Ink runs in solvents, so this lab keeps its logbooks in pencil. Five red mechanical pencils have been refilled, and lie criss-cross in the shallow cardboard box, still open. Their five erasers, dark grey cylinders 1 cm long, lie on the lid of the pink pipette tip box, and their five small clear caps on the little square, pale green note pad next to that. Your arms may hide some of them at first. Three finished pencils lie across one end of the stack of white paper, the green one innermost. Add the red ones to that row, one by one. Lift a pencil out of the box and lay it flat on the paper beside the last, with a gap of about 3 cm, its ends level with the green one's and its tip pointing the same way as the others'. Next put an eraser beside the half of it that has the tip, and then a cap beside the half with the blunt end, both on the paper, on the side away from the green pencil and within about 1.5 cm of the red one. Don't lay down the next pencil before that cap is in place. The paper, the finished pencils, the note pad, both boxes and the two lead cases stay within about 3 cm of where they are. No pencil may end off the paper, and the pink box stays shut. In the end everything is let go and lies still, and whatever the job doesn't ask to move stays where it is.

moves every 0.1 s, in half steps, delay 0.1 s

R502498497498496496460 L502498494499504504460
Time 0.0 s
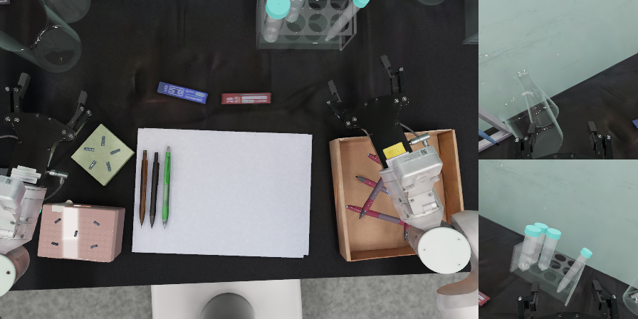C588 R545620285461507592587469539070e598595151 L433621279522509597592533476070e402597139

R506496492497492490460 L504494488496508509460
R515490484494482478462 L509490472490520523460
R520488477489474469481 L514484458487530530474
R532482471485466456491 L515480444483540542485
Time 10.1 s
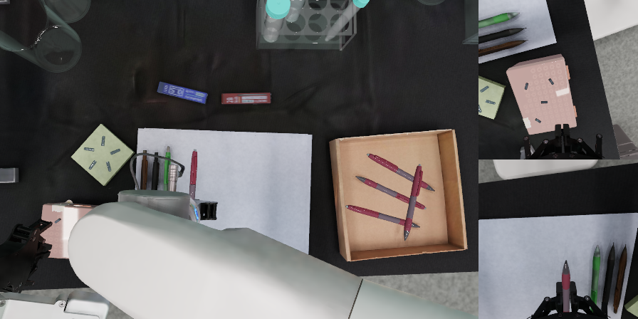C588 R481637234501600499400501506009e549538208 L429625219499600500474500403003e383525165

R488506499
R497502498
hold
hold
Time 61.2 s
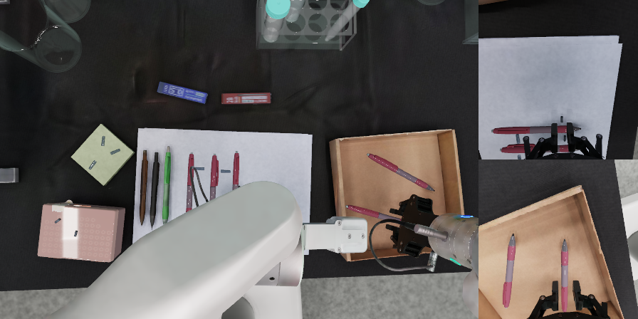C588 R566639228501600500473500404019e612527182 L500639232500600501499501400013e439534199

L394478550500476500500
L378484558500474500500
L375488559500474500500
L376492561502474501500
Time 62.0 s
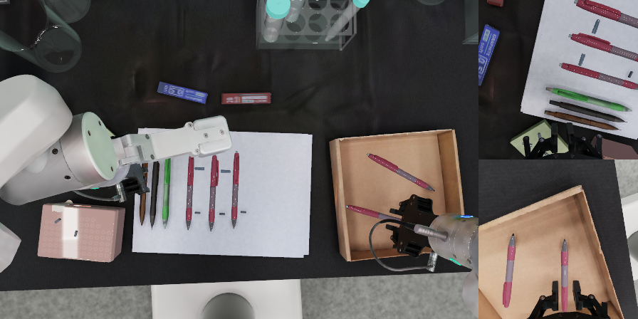C588 R566639228501600500473500404019e612527182 L457635252500600500530501405013e420531195

L441506525500486500500
L464508515500492500500
L477510507500494500500e490518497
L489506502e491516498
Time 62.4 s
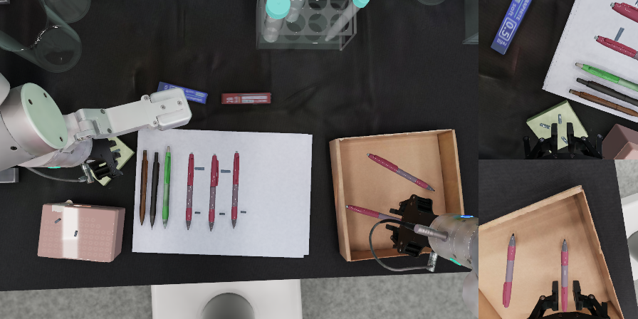C588 R566639228501600500473500404019e612527182 L449636256499600501536501407013e418532194

L497504498
L500500500
hold
hold
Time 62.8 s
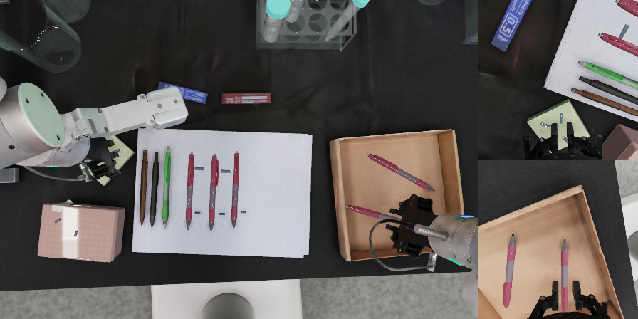C588 R566639228501600500473500404019e612527182 L448637256499600501537501407013e417534194

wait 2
R500508500 L498508499
R497516500 L498516499499496502500
R496526499 L497526500
R494530498e498526506 L502530501
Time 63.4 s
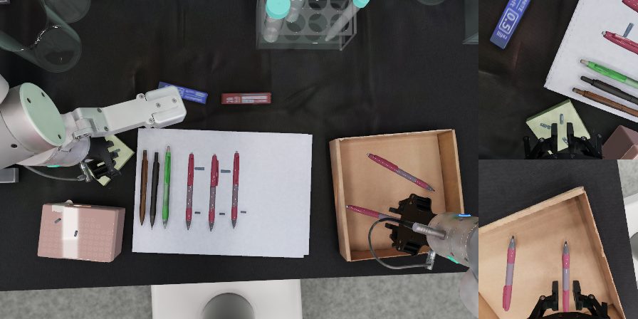C588 R567641228501600500472500404019e612528183 L448639256499600500538501408013e417536194

R495528496e500526503 L503528500
R498524493 L503522500
R501516496 L503514500
R498508499 L503508500
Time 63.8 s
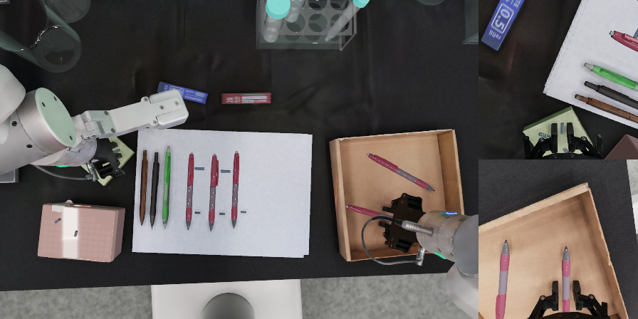C588 R567646228501600500472500404019e611532184 L447644256499600500539500408013e418539195

R496504499 L504504501
R496502499 L504502501
hold
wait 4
R497500500500500500480 L503504500501500498487
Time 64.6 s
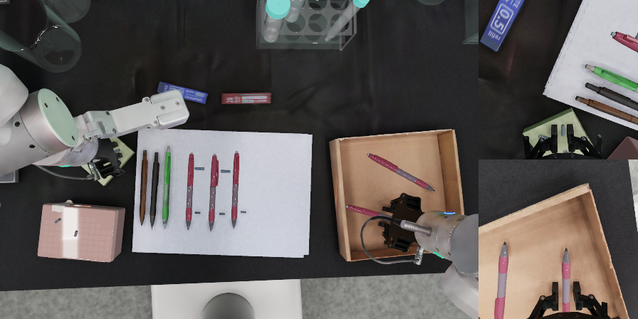C588 R566646228501600500472500404019e611533184 L448645256499600500539501408013e418539195

R497500500500500500480 L503504500501500498487
R500500500500500500490 L498504499498500499495
R500500500500500500492
R500494500500500500492 L497496500
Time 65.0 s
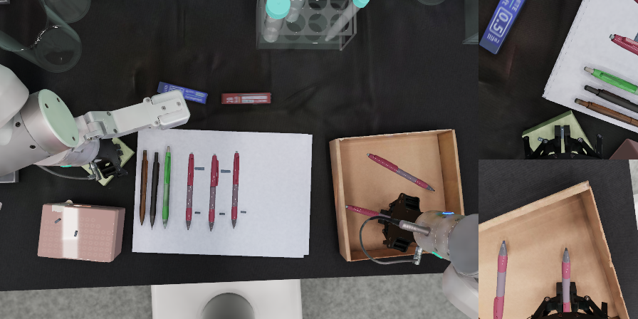C588 R566647228501600500473500404009e611533184 L448645256500600500539500408004e418539195

R500486500500500500492 L497492500
R502474501 L497482500
R504466501 L496472502
R503460502 L523466503502506501497
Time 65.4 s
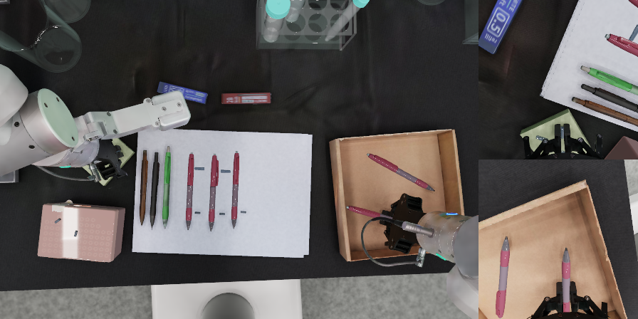C588 R566643228501600500473500404009e612531183 L448643255500600499538499408004e419538195

R502456501 L551464499502512501497
R500466503503524500492 L596468493503520500497
R500478503503546500492 L620472491503526500497
R496484499500570500492 L638480487503530500497
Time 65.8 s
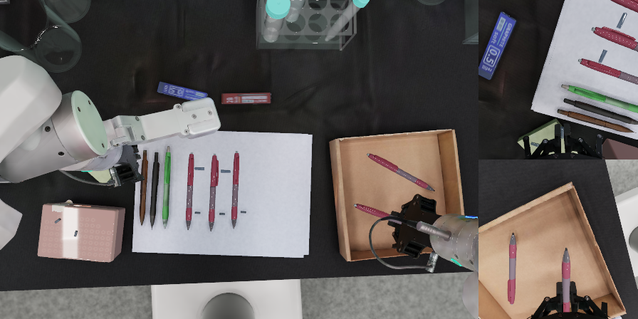C588 R566636228501600501462501408009e613530181 L461638254499600500529500404004e424535196

R492484497499586502492 L641484486500528500497
R489486494497592500492 L638490487500528500497
R491482496497604500492 L637496488503528500497e590526508
R491480496497612498492e489464512 L620510488503524500497e582538502
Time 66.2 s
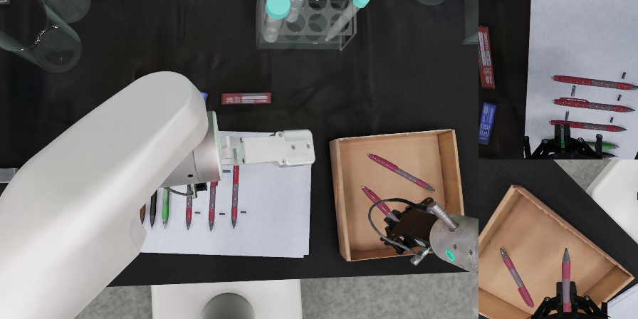C588 R562633229498600502422500438009e615535179 L491635251498600501506501400004e442536199

R496478495494618495492e486458515 L609520485500520497497
R503478492492606491492e486464515 L559534492498514499497
R507480490492592491492e490474510 L518546496500506500497
R506488492493558492492 L493540502
